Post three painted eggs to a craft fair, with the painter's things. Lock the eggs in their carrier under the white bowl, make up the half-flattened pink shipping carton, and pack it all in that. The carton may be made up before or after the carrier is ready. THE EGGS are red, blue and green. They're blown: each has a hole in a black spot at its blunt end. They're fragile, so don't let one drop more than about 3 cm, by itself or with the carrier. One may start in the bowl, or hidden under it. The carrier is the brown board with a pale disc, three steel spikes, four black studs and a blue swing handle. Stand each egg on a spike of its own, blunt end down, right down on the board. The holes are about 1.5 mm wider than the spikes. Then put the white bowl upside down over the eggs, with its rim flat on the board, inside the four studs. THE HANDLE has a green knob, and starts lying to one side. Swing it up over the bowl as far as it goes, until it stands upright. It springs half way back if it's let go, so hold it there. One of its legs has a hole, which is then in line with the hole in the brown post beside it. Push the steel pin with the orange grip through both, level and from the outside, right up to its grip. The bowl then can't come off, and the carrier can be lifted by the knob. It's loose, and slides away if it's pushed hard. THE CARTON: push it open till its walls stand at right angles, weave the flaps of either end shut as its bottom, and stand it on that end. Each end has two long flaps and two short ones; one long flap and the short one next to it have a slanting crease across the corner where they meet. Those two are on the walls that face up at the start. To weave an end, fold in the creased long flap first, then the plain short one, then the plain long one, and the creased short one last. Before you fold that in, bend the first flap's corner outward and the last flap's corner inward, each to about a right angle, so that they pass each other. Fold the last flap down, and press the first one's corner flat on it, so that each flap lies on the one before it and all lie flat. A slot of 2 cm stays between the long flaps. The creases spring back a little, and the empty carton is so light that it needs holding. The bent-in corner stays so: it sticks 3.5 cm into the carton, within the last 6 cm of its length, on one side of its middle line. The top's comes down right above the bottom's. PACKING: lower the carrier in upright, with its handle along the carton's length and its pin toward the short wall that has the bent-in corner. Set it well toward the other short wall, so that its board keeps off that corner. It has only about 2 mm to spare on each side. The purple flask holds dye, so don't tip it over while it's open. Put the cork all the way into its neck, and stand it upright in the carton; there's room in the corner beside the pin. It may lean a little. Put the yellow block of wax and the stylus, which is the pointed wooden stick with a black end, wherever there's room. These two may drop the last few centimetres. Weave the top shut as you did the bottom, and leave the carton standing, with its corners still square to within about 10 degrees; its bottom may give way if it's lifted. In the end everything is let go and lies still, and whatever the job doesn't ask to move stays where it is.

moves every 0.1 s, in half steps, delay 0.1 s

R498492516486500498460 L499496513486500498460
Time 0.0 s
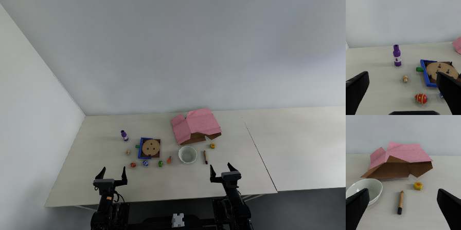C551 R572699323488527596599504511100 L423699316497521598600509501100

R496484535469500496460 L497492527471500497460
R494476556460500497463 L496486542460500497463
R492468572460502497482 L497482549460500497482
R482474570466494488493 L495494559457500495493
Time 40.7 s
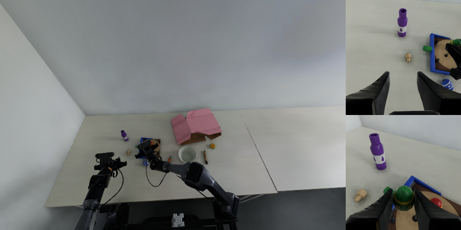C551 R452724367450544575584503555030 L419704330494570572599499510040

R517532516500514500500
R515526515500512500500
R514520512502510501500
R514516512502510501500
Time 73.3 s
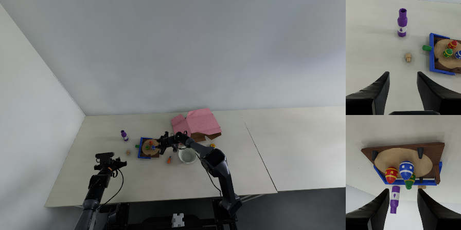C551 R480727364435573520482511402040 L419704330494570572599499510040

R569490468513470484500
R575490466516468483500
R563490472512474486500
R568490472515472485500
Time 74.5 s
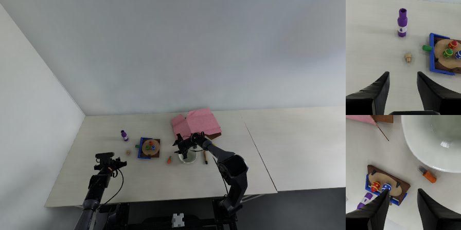C551 R509725356447583517527535410040 L419704330494570572599499510040

R569504470513472484500
R574506468516470483500
R563506472512474486500
R568508472515472485500
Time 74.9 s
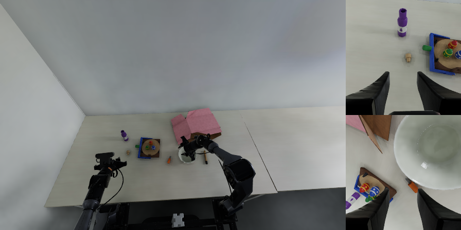C551 R520726352452586518542540419040 L419704330494570572599499510040

R574510468516470483500
R563508472512474486500
R565510475515474485500
R563512478517474485500
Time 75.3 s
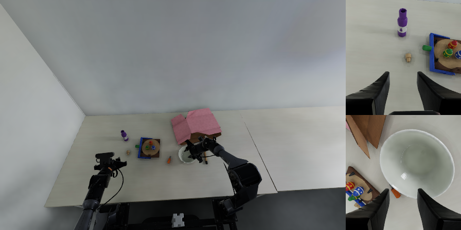C551 R531728348457589518558542430040 L419704330494570572599499510040

R565512479517474485500
R545508486511482489500
R536506487509486493500
R533508488509488493500
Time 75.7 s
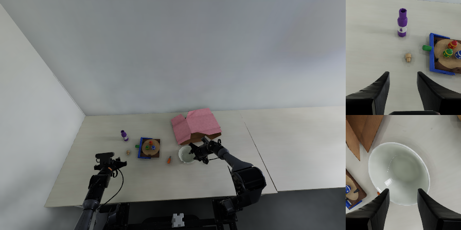C551 R538729346460590520567543439040 L419704330494570572599499510040

R534510486508488492500
R531508489507490494500
R526506489506490496500
R524504490506492496500
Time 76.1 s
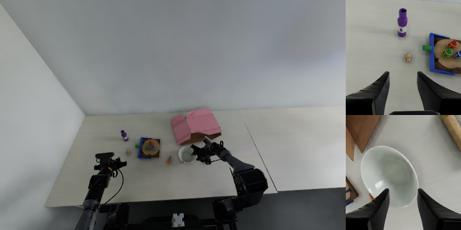C551 R543731345463590521572543445040 L419704330494570572599499510040

R522504489506492496500
R519504491503494497500
R519504491503494497500
R512502492
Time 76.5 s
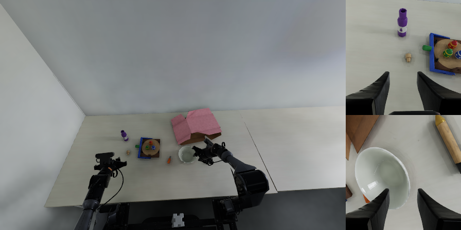C551 R546732344464591522576542450040 L419704330494570572599499510040

R508500492
R505498493
R504498495
R504498495
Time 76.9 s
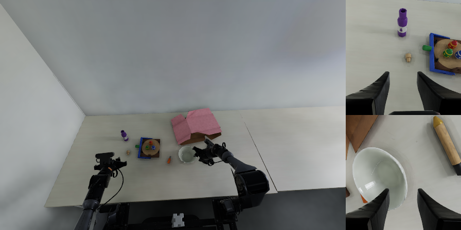C551 R547732344465591522577542451040 L419704330494570572599499510040

R504498495
R504498495
R504498495
R502498494
R500498494
R500500496
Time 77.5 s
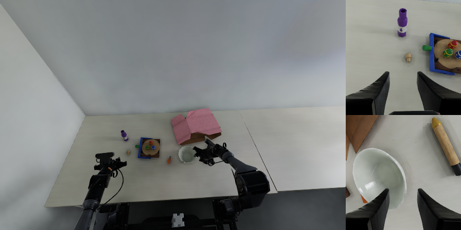C551 R547732344464591523576542451040 L419704330494570572599499510040

R500500496
hold
R500500496
hold
R500500496
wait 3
R494518500499500502495
R490532502499500502495
R490540504500500500492
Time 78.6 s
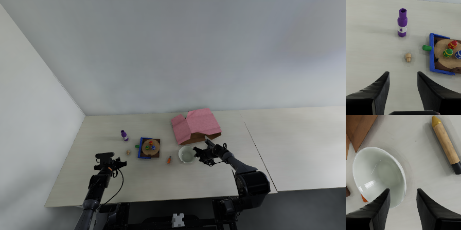C551 R547733343463590522576543451036 L419704330494570572599499510040

R492532508501502498494
R492526508
R492524508
R492526508
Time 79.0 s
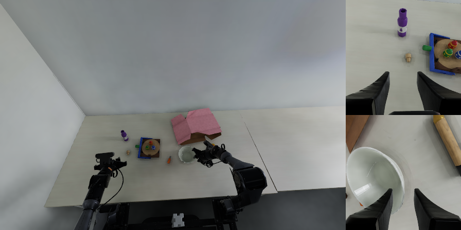C551 R546737344463590523575543450030 L419704330494570572599499510040

R492524508
R495524507
R495524507
R495522507
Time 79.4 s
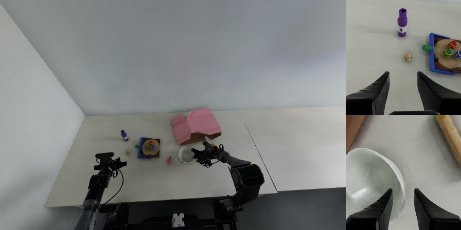C551 R545740345463590523575543450030 L419704330494570572599499510040

R496516505
R497512503
R499508502
R499508502
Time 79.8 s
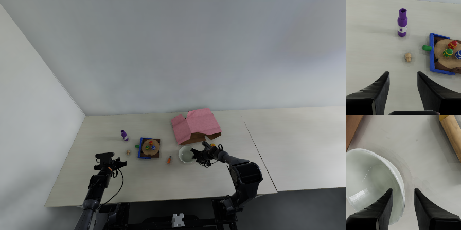C551 R544741345463590523575543450030 L419704330494570572599499510040

R499508502
R501508503
R499508502
R501508503
R501508503
R501508503
R499508502
R499508502
R501508503
R501508503
R501508503
R499508502
R499508502
R499506502
R499504502
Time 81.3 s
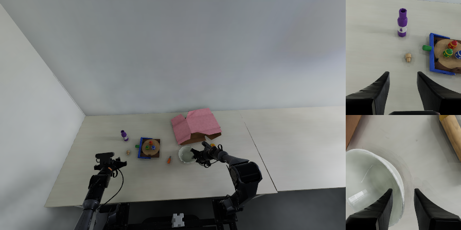C551 R544742345464590523575543450030 L419704330494570572599499510040

hold
R502502501500500500470
R502502501500500500470
R500502500500500500484
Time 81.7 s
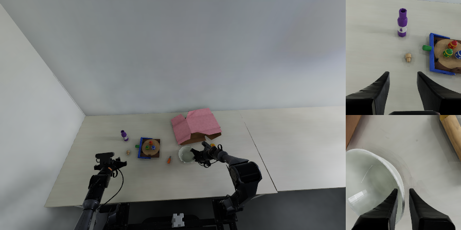C551 R544742345464590523576543450010 L419704330494570572599499510040

hold
hold
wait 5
R504454502502500496496
R506408502503498493496
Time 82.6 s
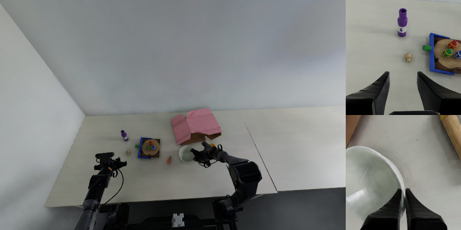C551 R544742345464590523575543450005 L419704330494570572599499510040

R512392518514498482496
R516396530524494473496
R520412547535492469496
R518418561539492469496
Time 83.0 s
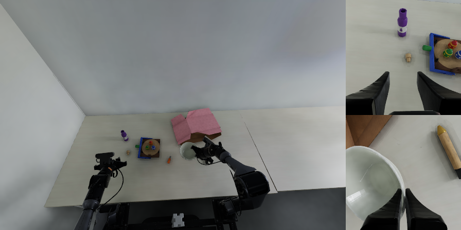C551 R546729347473592528581538455005 L419704330494570572599499510040

R511418572544490473496
R503416581549486475496
R493410586552482478496
R482408586551478480496
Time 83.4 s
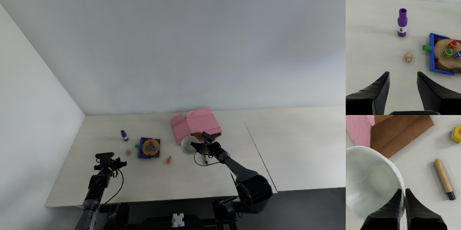C551 R549719358486588546590530470005 L419704330494570572599499510040

R470406583550474484496
R461406579549470486496
R452412573547468487496
R446416568544466488496
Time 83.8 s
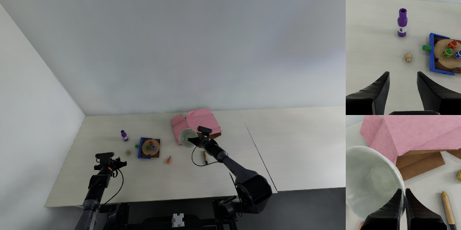C551 R544708369486577563596525492005 L419704330494570572599499510040

R440424562542462487496
R435426558540460488496
R431428552538458486496
R430430549538458486496
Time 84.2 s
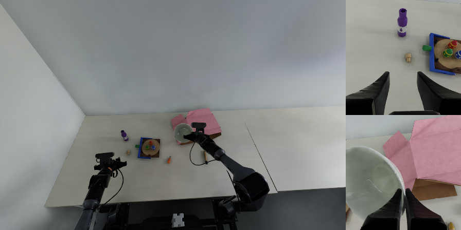C551 R535700377477567571597517515005 L419704330494570572599499510040

R428432544539460484496
R429432542539460484496
R427434539539462484496
R428434537541460485496
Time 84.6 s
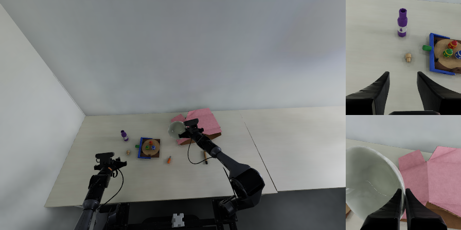C551 R524694383468558575593503538005 L419704330494570572599499510040

R439440531536466487496
R449446524532472490496
R459450520526478494496
R464452520524482495496
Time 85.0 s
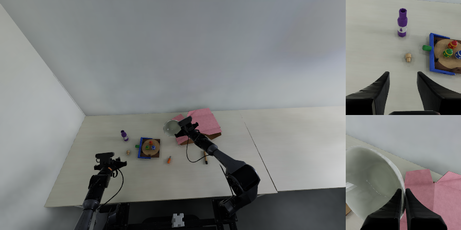C551 R517691387461551576586491550005 L419704330494570572599499510040

R465452518524484495496
R463452517524482495496
R456448518529478493496
R449446520534476490496
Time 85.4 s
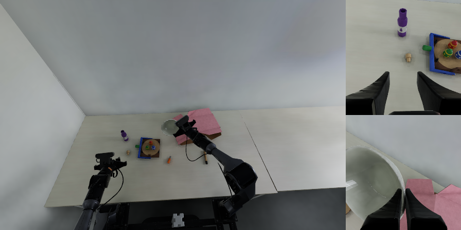C551 R512689389456547577579481558005 L419704330494570572599499510040

R441444523540472486496
R438442524545470486496
R436442523547470487496
R437442522547470487496
